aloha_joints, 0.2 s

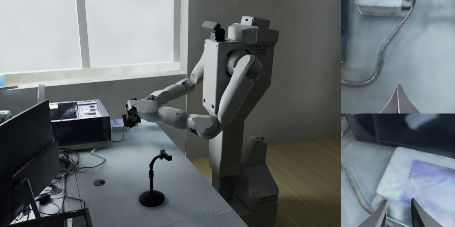R joints -7 -48 28 109 -55 -31 -23, 606 -243 47, 82 18 -54, 23 -97 3, 29. L joints 45 22 -49 -81 -7 36 74, 629 -53 91, -2 -58 -82, -100 3 0, 0. Torso joints -380. Base. Head 0 50. Camera 1031 1816 869, -31 -89 -34, -94 33 0
[0.782, 0.383, -0.860, -1.415, -0.127, 0.631, 1.283, 0.00, -0.115, -0.832, 0.497, 1.905, -0.959, -0.532, -0.403, 0.32, -0.380, 0.000, 0.000, 0.000, 0.000, 0.877]

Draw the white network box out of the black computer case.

[0.782, 0.383, -0.860, -1.415, -0.127, 0.631, 1.283, 0.00, -0.101, -0.824, 0.514, 1.914, -0.965, -0.548, -0.407, 0.33, -0.380, 0.000, 0.000, 0.000, 0.000, 0.878]
